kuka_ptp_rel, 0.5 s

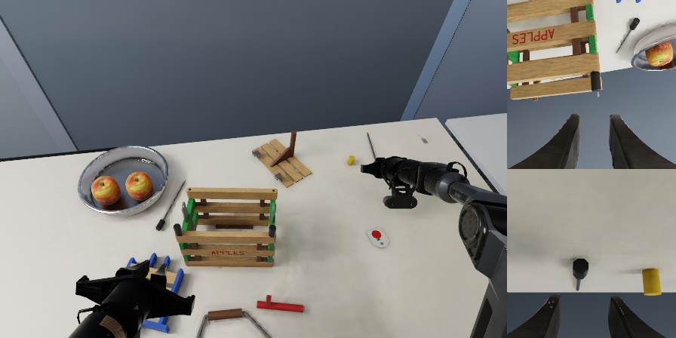R joints -11 127 -82 84 12 89, 567 -414 47, 73 -7 -67, 10 99 1, 33. L joints -53 58 -36 51 49 111, 236 145 232, 77 -14 -62, 25 96 9, 23. Camera 0 7 746, 65 -7 -76, -10 -99 0

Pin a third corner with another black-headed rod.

R: PTP_REL {A1 -0.32, A2 0.00, A3 0.19, A4 2.02, A5 0.60, A6 -2.38}
R: GRIP(33.9)
L: GRIP(23.1)
